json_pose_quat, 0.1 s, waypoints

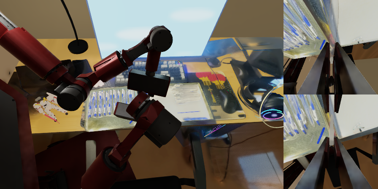R 381 13 72, 15 19 -97, 75 -66 -1, 8. L 428 67 69, -31 -35 -88, 76 -65 -1, 8. Camera 274 -154 614, 27 43 -86, 88 -47 4
{"right": {"position": [0.381, 0.013, 0.072], "rotation": [0.055, -0.904, -0.410, -0.110], "gripper": 0.008}, "left": {"position": [0.428, 0.067, 0.069], "rotation": [0.098, 0.881, 0.405, -0.224], "gripper": 0.008}}

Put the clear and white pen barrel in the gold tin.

{"right": {"position": [0.381, 0.014, 0.072], "rotation": [0.052, -0.906, -0.405, -0.110], "gripper": 0.000}, "left": {"position": [0.429, 0.066, 0.069], "rotation": [0.098, 0.881, 0.407, -0.222], "gripper": 0.000}}
